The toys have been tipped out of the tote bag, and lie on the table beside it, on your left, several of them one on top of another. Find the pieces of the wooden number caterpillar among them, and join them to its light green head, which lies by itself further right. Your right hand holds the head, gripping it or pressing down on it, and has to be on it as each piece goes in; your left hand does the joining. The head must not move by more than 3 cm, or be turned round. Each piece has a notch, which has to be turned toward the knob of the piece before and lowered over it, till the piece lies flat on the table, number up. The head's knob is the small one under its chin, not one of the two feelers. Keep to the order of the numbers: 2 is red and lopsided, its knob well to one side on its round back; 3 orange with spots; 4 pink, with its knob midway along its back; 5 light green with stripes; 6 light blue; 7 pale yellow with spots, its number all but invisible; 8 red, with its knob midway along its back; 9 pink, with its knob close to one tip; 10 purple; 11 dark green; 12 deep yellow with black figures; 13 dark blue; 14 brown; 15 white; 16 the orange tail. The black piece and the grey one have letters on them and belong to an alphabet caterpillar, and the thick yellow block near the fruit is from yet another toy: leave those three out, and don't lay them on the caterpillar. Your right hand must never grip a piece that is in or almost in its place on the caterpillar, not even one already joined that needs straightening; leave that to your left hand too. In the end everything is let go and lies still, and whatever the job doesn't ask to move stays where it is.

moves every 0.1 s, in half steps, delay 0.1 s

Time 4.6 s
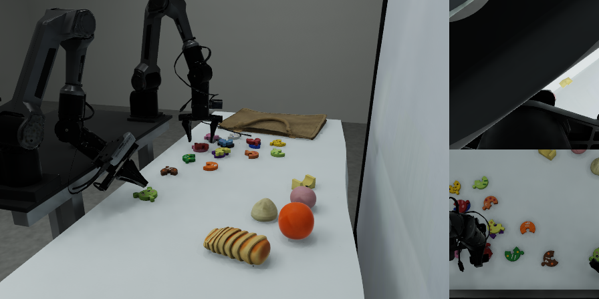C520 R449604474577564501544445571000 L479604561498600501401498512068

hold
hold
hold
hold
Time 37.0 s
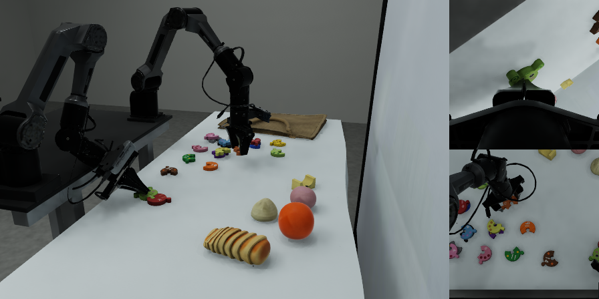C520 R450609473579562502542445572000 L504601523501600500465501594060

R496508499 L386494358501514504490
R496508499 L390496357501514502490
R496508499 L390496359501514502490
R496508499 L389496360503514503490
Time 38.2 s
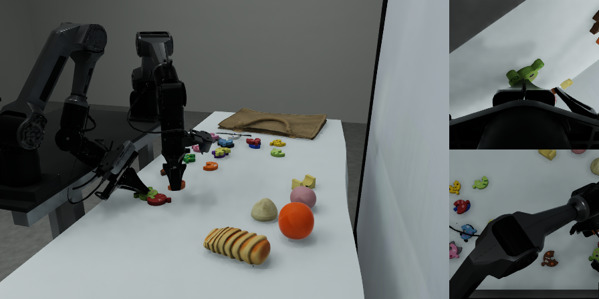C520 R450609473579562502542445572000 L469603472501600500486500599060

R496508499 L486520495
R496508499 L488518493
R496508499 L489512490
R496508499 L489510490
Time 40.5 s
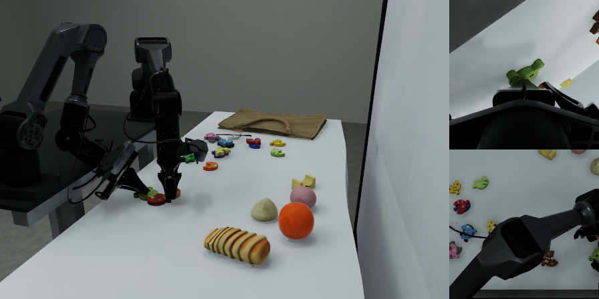C520 R450609473579562502542445572000 L466607471500600500486500599060

R496508501 L499508504
R496508499 L501510502
R496508499 L501508502
R496508499 L501508502
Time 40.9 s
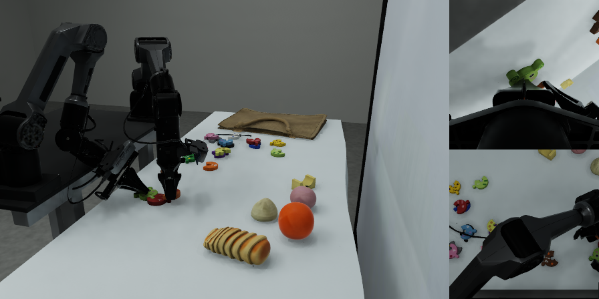C520 R450609473579562502542445572000 L466607471500600500486500599060

R496508499 L501510502
R496508499 L501510504
R496508499 L499508504
R496508499 L499508504
R496508499 L499508504
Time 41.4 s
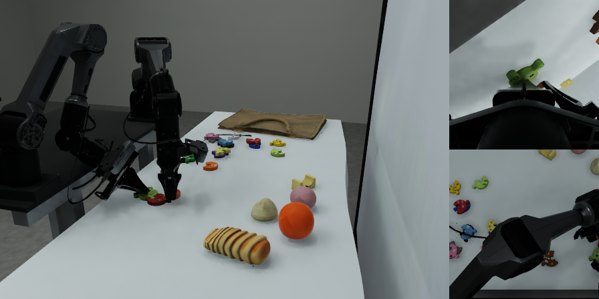C520 R450609473579562502542445572000 L466608471500600499486500599060

R496508499 L501506502
R496508499 L501506502
R496508499 L500506500
R496508499 L501502498
R496508499 L501504498
R496508499 L501504496
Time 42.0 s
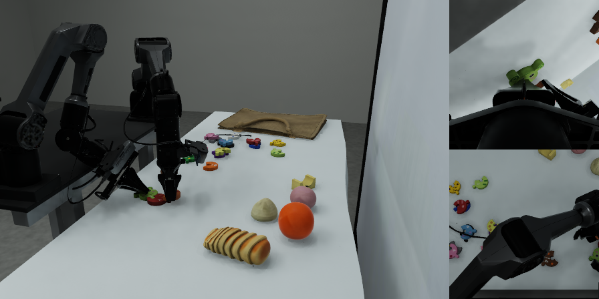C520 R450609473579562502542445572000 L466608471500600500486500599060

R496508499 L501502496
R496508499 L501504496
R496508499 L501504496
R495508497 L501502498
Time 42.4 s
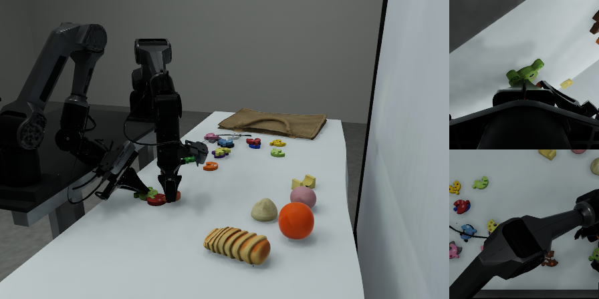C520 R450609473579562502542445572000 L466609470500600499486501599060

R495508497 L503498495
R496508499 L503494495
R496508499 L501496498
R496508499 L502496499
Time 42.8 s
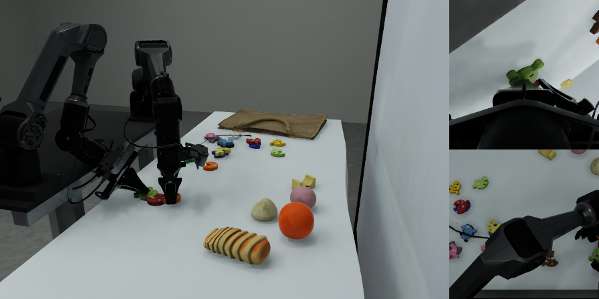C520 R450609473579562502542445572000 L466610470500600499486501599060

R496508499 L499496498
R496508499 L502496499
R496508499 L502496499
R496508499 L501494498
R496508499 L501494498
R496508499 L501494498
R496508499
R496508499
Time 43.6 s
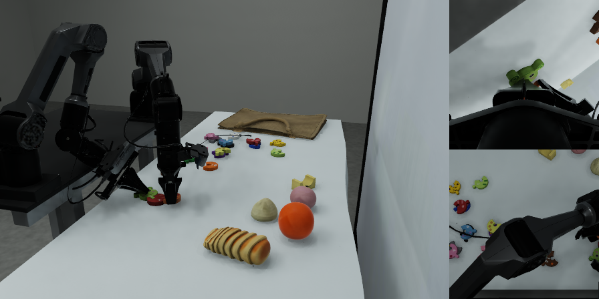C520 R450609473579562502542445572000 L466609469500600499486501599060

R496508499
R496508501
R496508501
R496508499
R496508499 L500504500
R496508499 L500510500
R496508499 L500510500
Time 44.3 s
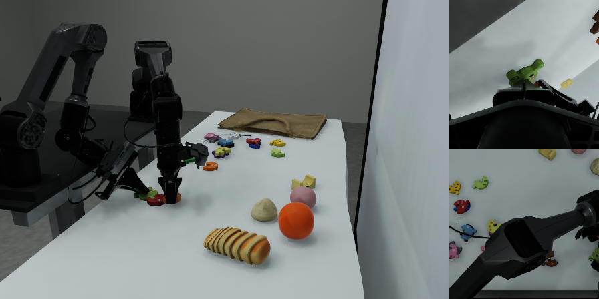C520 R450609473579562502542445572000 L466610469500600500486500599060

R496508499 L500510500
R496508499 L501506498500500500514
R496508499 L501504498500500500508
R495508497 L501504498500500500505
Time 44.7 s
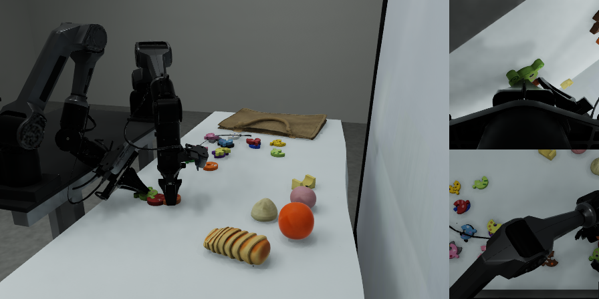C520 R450609473579562502542445572000 L466611469500600500486500599069

R496508499
R496508499
R496508499
R496508499
R496508499 L500484500
R496508499 L500468500
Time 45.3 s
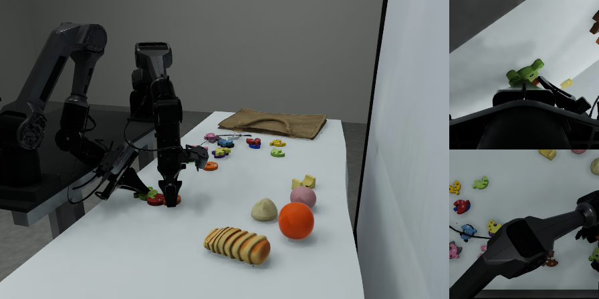C520 R450609473579562502542445572000 L466611470499600501486499599067

R496508499 L504456514500498500500
R496508499 L508446523498496499500
R496508499 L515452556498494499495
R496508499 L521466586498492499495
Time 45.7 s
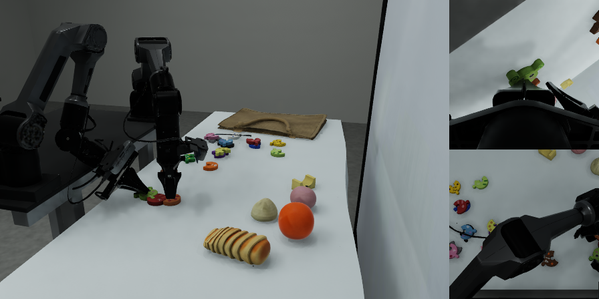C520 R450609473579562502542445572000 L466604474499600502485498599065

R496508499 L530484620498490499500
R496508499 L535494642495488497500
R496508499 L537500656495488497500
R496508499 L538502660495490497500
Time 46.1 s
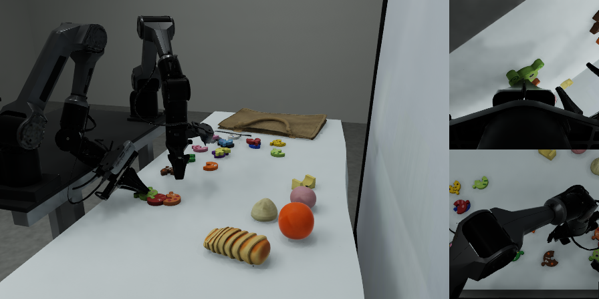C520 R450609473579562502542445572000 L470602497498600503477497597063

R496508499 L537502662495490497500
R496508499 L537500662497490495500
R496508499 L535500664497490495500
R496508499 L535500664497490497500
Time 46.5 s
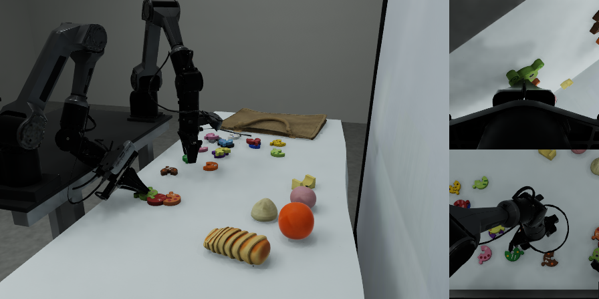C520 R450609473579562502542445572000 L475602525498600503470497595062

R496508499 L534502667497492497500
R496508499 L532502667497492497500
R496508499 L532500667497492497500
R496508499 L530500668499492496500
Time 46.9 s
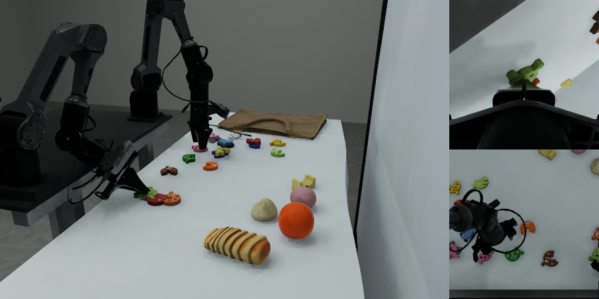C520 R450609473579562502542445572000 L481602554497600502463497593062

R496508499 L527500658498494494500
R496508499 L525500649499494496500
R496508501 L521498625499496496500
R496508499 L517496603501496496500
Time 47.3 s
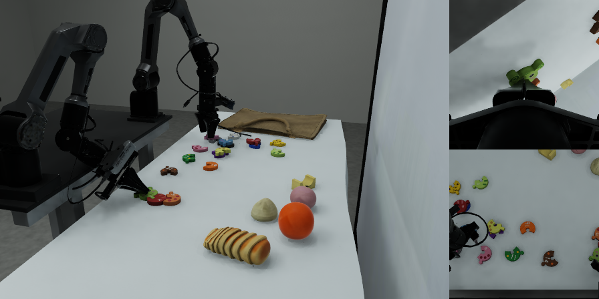C520 R450609473579562502542445572000 L485602579498600500457499590062

R496508499 L510496570
R496508499 L506498548
R496508499 L507506527
R496508499 L508514516
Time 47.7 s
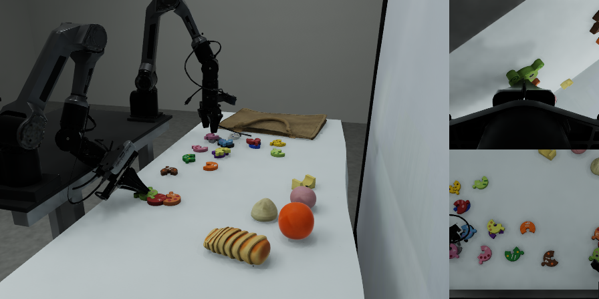C520 R450609473579562502542445572000 L486602588498600500455499589062

R496508499 L511518510
R496508499 L512516507
R496508499 L510510506
R496508501 L509506504
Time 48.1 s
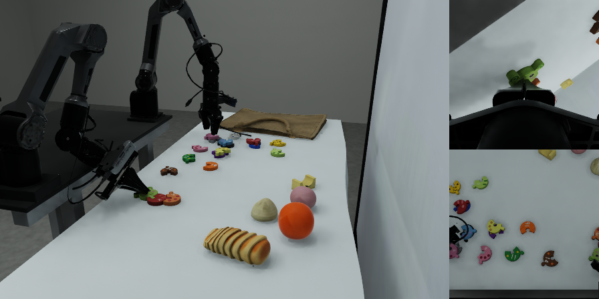C520 R450609473579562502542445572000 L487604589498600500456499590062

R496508499 L507504502
R496508499 L507502502
R496508499 L507502502
R496508499 L505502503
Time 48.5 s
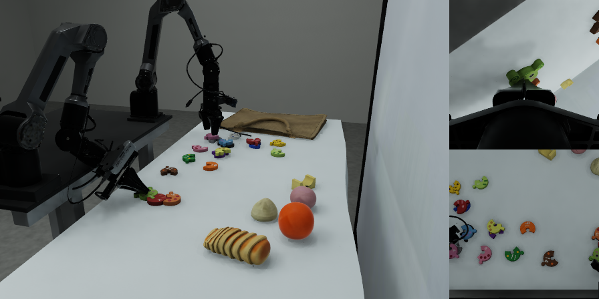C520 R450609473579562502542445572000 L487604589498600500456499590062

R496508499 L505502503
R496508499
R496508499
R496508501
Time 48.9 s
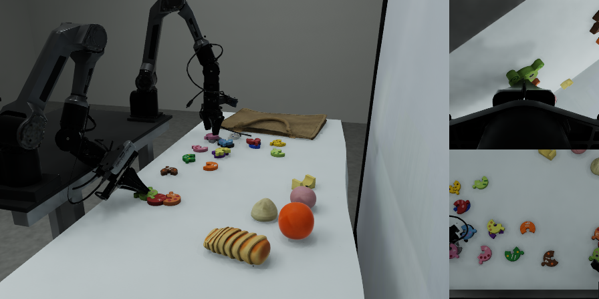C520 R450609473579562502542445572000 L488604589499600500456499590062

R496508499
R496508499
R496508499
R496508499 L498508494
R496508499 L499516490498502501500
R496508499 L498520492
R496508499 L498522494
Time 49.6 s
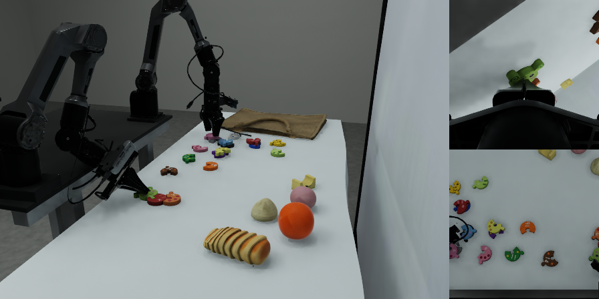C520 R450609473579562502542445572000 L488607589500600500457500590062

R496508499 L497518495
R496508499 L495514495
R496508501 L495508495501500502460
R496508501 L492504494501500502460
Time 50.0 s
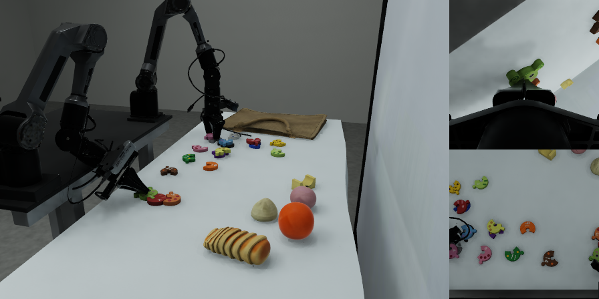C520 R450609473579562502542445572000 L489608589500600500457500590049

R496508499 L492502494501500502460
R496508499 L493502496501498502460
R496508499 L493502496501498502460
R496508499 L493486496
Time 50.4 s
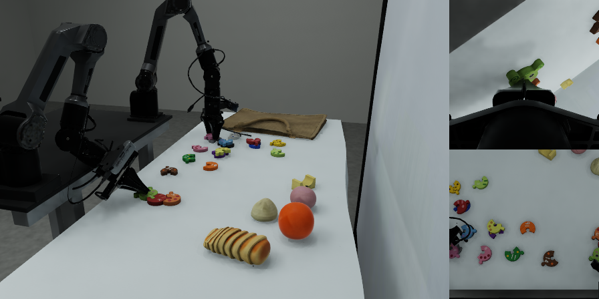C520 R450609473579562502542445572000 L489608589500600500457500590049

R496508499 L491468496
R496508499 L490456486499508502490
R496508499 L487452474499516502490
R496508499 L482466441499540502490
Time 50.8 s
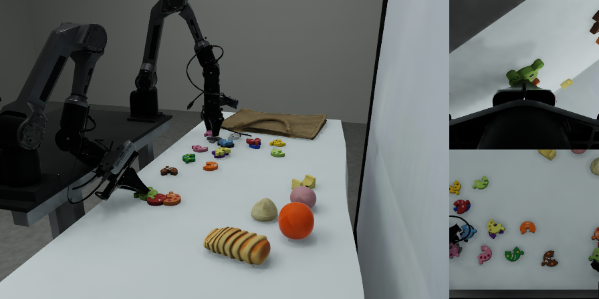C520 R450609473579562502542445572000 L488604587500600500460500592049

R496508499 L477478413501558502490
R496508499 L469488376501578502490
R496508499 L463492353501588502490
R496508499 L461494337501594502490
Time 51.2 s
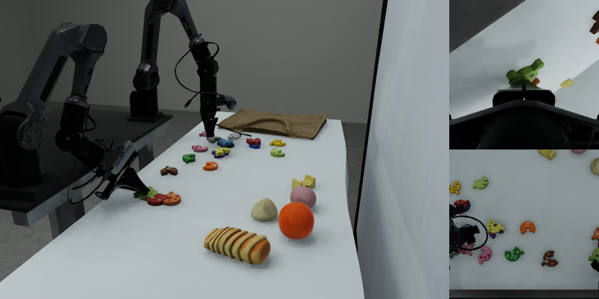C520 R450609473579562502542445572000 L483601565500600500507500600049

R496508499 L465494329501594502490
R496508499 L467494327500594500490
R496508499 L466492325500594500490
R496508499 L464492325500596500490
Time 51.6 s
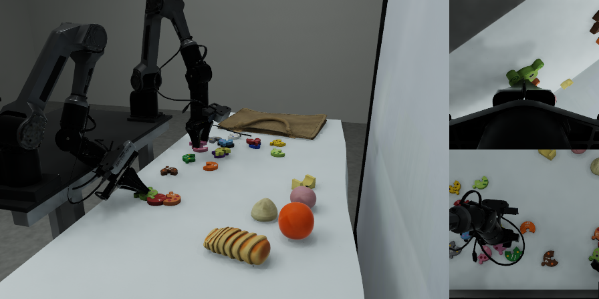C520 R450609473579562502542445572000 L479601539501600500553500585049

R496508499 L464490325502596501490
R496508499 L462490326502596501490
R496508499 L463490328502596501490
R496508499 L463488338502594499490
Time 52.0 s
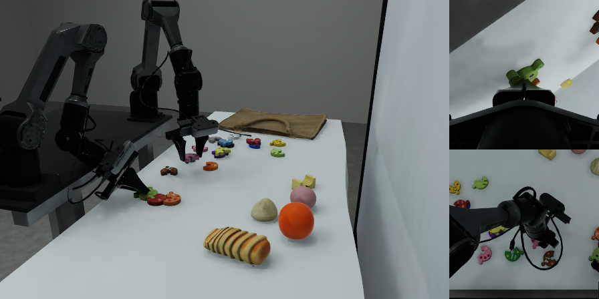C520 R450609473579562502542445572000 L474602508501600500590499544049

R496508499 L465488350502594499490
R496508499 L470488378502582501490
R496508499 L476488401502572501490
R496508499 L485496434502552501490
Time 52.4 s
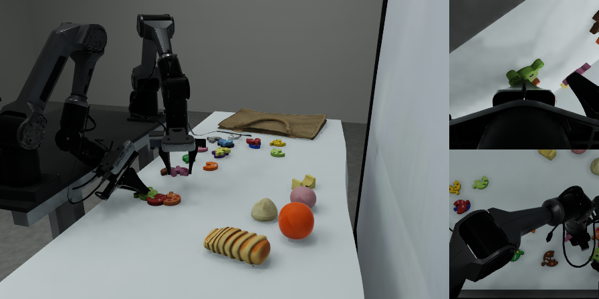C520 R450609473579562502542445572000 L469602485501600499600499497049

R496508499 L488504456502536501490
R496508499 L491510475502518501490
R496508499 L492512486501508502490
R496508499 L494512491
